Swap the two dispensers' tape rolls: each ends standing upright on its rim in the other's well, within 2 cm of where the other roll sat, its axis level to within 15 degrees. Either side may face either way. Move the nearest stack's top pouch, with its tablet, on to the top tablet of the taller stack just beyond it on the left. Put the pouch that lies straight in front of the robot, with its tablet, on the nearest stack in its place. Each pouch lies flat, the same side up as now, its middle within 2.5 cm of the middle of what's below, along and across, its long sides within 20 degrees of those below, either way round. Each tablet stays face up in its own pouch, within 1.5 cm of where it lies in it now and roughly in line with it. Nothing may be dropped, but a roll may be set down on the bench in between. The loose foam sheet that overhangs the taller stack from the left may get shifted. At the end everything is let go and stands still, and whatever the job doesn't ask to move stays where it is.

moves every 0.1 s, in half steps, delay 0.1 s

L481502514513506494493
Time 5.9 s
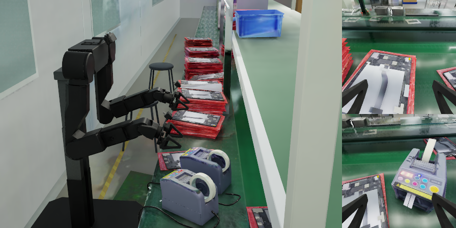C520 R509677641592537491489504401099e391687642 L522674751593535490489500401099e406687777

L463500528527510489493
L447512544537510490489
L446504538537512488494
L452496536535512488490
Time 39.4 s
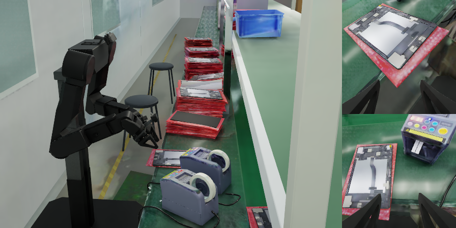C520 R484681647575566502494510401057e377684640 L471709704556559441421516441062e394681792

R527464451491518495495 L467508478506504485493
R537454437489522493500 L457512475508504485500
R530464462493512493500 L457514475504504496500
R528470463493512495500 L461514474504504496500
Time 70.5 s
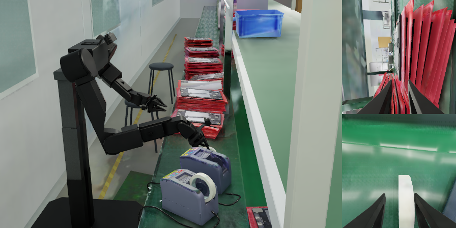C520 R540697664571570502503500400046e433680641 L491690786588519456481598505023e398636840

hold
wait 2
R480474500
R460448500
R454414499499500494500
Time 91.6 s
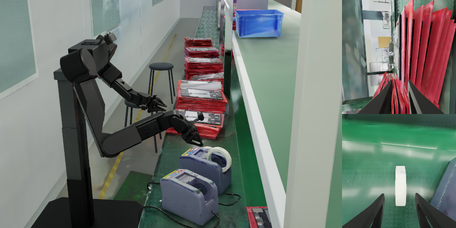C520 R533692663570571503504500400047e434674624 L491690786588519456481598505023e398636840

R528506497
R528502499
R526504499
R522502500
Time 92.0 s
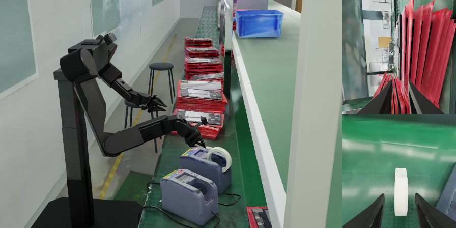C520 R537695663570571503504500400047e436673625 L491690786588519456481598505023e398636840

R520500500
R516494500
R518494498500500498495
R520494500500500496495
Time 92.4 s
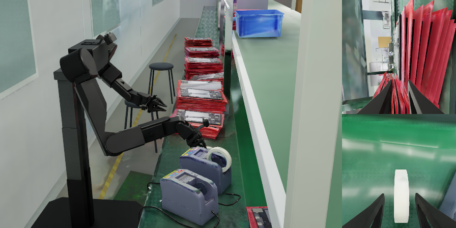C520 R538698663570571502504500400044e437673626 L491690786588519456481598505023e398636840

R520496500
R516492500
R512488499
R512484499500500498494
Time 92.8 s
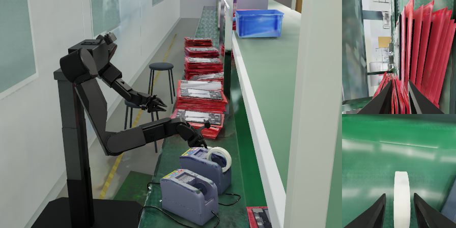C520 R539699663570571502504499400041e438673626 L491690786588519456481598505023e398636840

R510484499500500498494
R512484499500500496488
R512484499502500496488
R510486499500500498488
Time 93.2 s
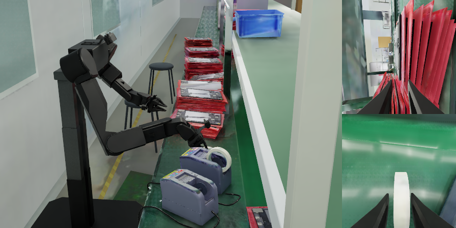C520 R540699663570571502504500400026e438673626 L491690786588519456481598505023e398636840

R510486499500500498488
R510484499500500496488
R510484497500500496489
R510486499500500498494
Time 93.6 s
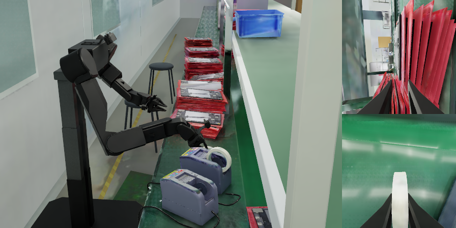C520 R539699663570571503504500400020e438673626 L491690786588519456481598505023e398636840

R510484497500500498494
R510484497500500496494
R512484499500500496504
R510486497
R510486497
R510486497
R510486497
R510486497
R510486497
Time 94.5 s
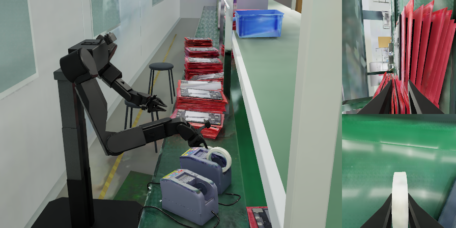C520 R540698663570571503504500400020e438673626 L491690786588519456481598505023e398636840

R506490497
R504494498
R502498500
R502498500
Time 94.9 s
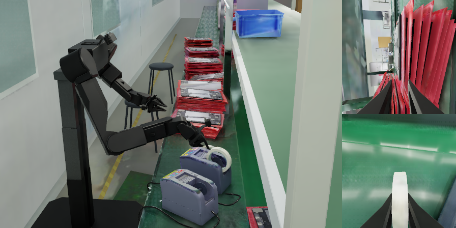C520 R541697663571571503504500400020e439672626 L491690786588519456481598505023e398636840

R502498498
hold
hold
R502496498
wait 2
R502496498
hold
R502454500500504500500
R500410498500508500500
R509370505501506492500
R511354511503506488500
R507364507501508490500
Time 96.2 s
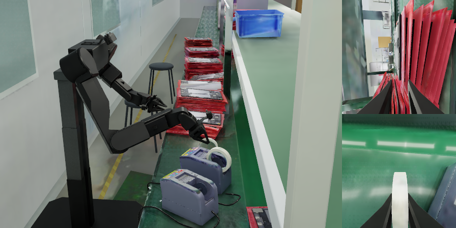C520 R541681661568573497497499400020e444669626 L491690786588519456481598505023e398636840

R501372512501506492500
R500374502501506492500
R499376490501508492500
R495394454501514492500
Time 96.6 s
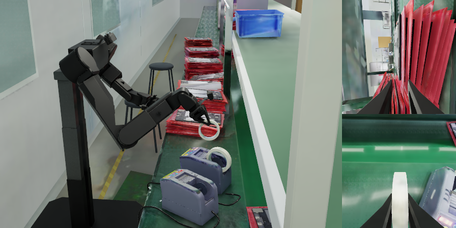C520 R540659660568573492490499401020e452662624 L491690786588519456481598505023e398636840

R491412422501518492500
R487448403499520494500
R487472399497518494500
R486486413498514498500
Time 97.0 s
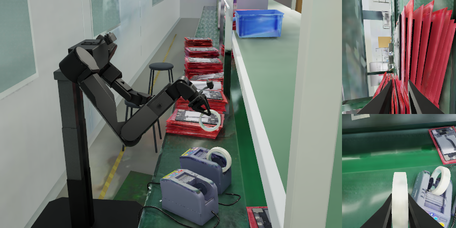C520 R539648646569571484479499402020e454657619 L491690786588519456481598505023e398636840

R488492445502510498500
R489492441498510498500
R487492435500510498500
R484492413500514498500
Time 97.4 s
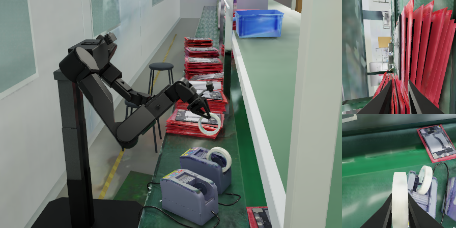C520 R538648636567572481473500404020e451655611 L491690786588519456481598505023e398636840

R486494429500512498500e474478451
R485500439500510498500e477476452
R484502433494510501500
R483498421496514500500
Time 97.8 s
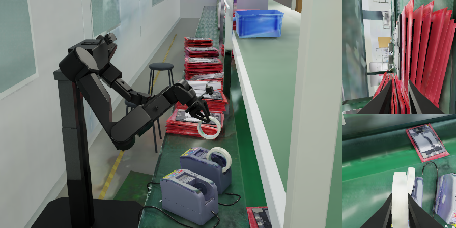C520 R536647623566571476466500406020e447652604 L491690786588519456481598505023e398636840

R487502441500510500500
R487502435500512500500e473478461
R486506425500514500500e471474455
R483506405494516503500
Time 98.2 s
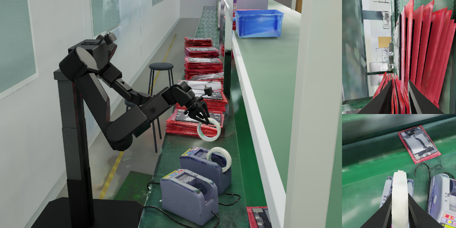C520 R534646610565570471458501409020e443648598 L491690786588519456481598505023e398636840

R487506435496512502500
R487506437500512502500
R486504425500512500500e472476465
R481504402498518502500e467468457
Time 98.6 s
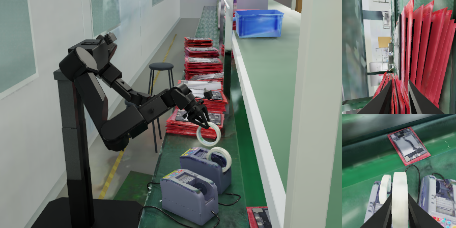C520 R534646602565570469455503411020e439645593 L491690786588519456481598505023e398636840

R481504422494514505500
R489508439498510502500
R488506433500512500500
R482504411500518502500e475474471
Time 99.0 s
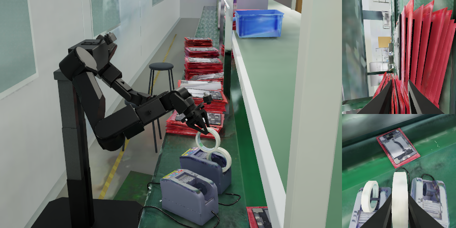C520 R532646589562570463448501415020e435641588 L491690786588519456481598505023e398636840

R482502426498514502500e477470470
R484504425496514502500
R490504431498512500500
R485508417500514502500
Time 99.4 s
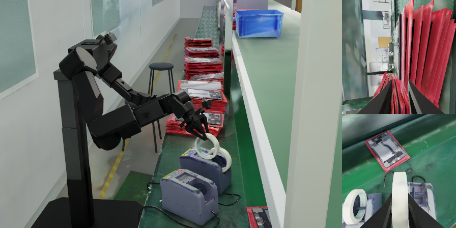C520 R530648576558570459441501419020e432638584 L491690786588519456481598505023e398636840

R482500426498514502500
R482520434498514500500
R490544445500510500500
R484560445502510504500e481508496
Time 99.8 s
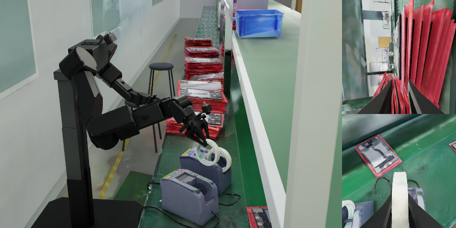C520 R529650565557569455436502423020e430638583 L491690786588519456481598505023e398636840

R481582460503510506500e480518502
R483582476499506506500
R487582487501502506500
R490560497
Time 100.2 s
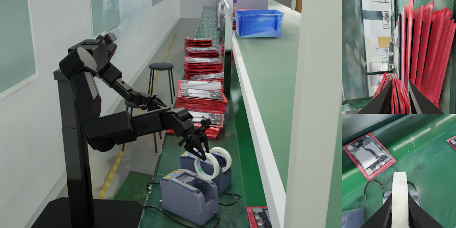C520 R528661560555569452434500425020e428640584 L491690786588519456481598505023e398636840

R492550501
R494540499
R492546497
R492546499
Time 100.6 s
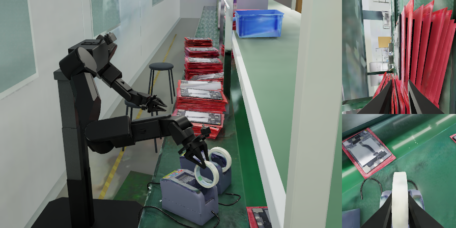C520 R528667560555569452434500424020e427643585 L491690786588519456481598505023e398636840

R492538499
R492530499
R492530499
R492532499
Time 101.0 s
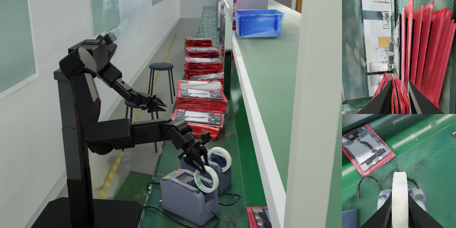C520 R528671560554569452434500425020e427645586 L491690786588519456481598505023e398636840

R492532499
R490528499
R490522499
R492516499
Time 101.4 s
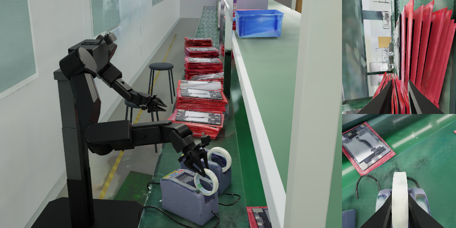C520 R528674560554569452434500425020e427646587 L491690786588519456481598505023e398636840

R494514499
R494514499
R494514499
R494512499
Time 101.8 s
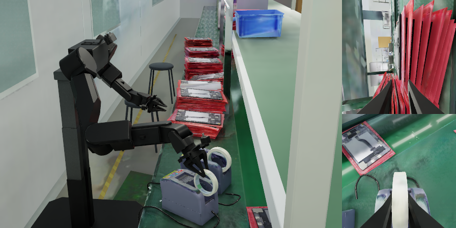C520 R528674560554570453434500425020e427646587 L491690786588519456481598505023e398636840

R492512499
R494512499
R494512501
R494512501
R492512501
R492512499
R494512501
R492512499
R488526503
R481540506
R481544508
R489534507
R496514502
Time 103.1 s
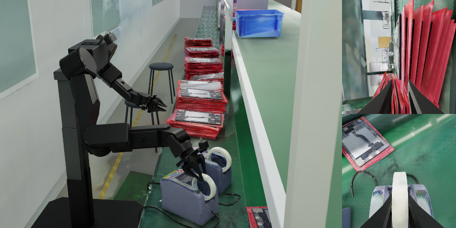C520 R526679561554570453434499425020e426648588 L491690786588519456481598505023e398636840

R494510499
R494508497502502500528
R494508497502502500528
R494510499502502502520
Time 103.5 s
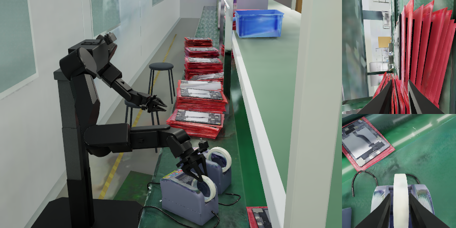C520 R527679561554569453434500425043e426648588 L491690786588519456481598505023e398636840

R494510499
R494510499
R494510499
R494510499
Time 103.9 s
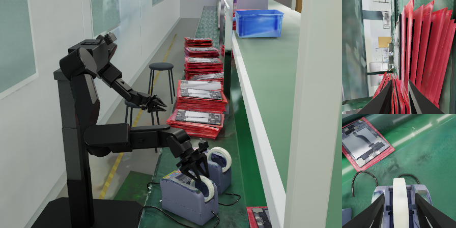C520 R527679561554569453434500425046e425648588 L491690786588519456481598505023e398636840

R481482512
R467456526
R464426540496496496500
R460416537493496495500
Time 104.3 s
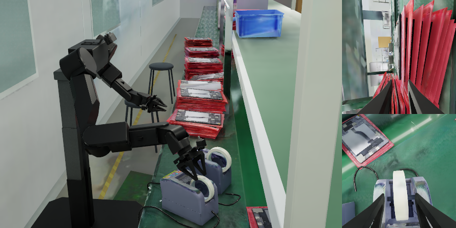C520 R522673565552572453432501427046e423647586 L491690786588519456481598505023e398636840

R453420544496494496513
R447426552496494500513
R464454536494494501508
R488480517494494499500
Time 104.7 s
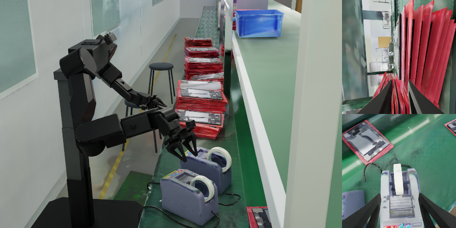C520 R514659572553571453433501426058e419643582 L491690786588519456481598505023e398636840

R493506507
R492508503
R492508503
R492508503
R492508503
R492506503
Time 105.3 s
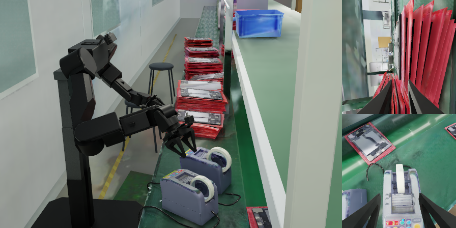C520 R514660572553571453433501426058e418642582 L491690786588519456481598505023e398636840

R494504503
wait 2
R496498498
R496498498
R498498498
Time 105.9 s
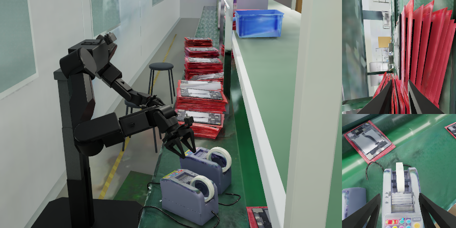C520 R514660573553571453433500425058e418643582 L491690786588519456481598505023e398636840

R498498496
R498498498
R498498496
R498498496
R498498496
R498498496
R498498496
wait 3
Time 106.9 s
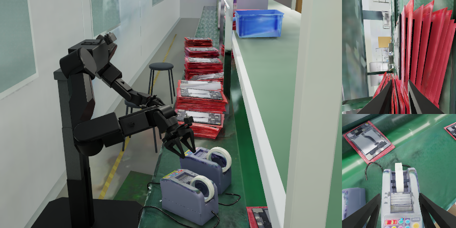C520 R513660572553571453433500426058e418642582 L491690786588519456481598505023e398636840

hold
hold
hold
hold
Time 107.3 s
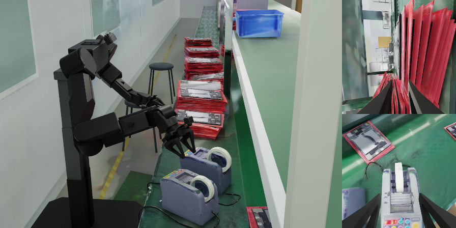C520 R513660572553571453433500426058e418642582 L491690786588519456481598505023e398636840

hold
hold
hold
hold
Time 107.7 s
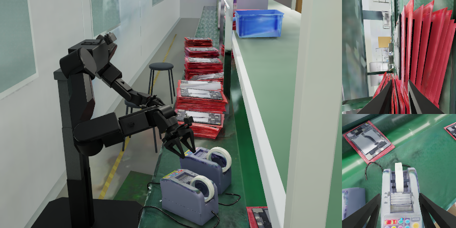C520 R513660572553571453433500426058e418642582 L491690786588519456481598505023e398636840

done
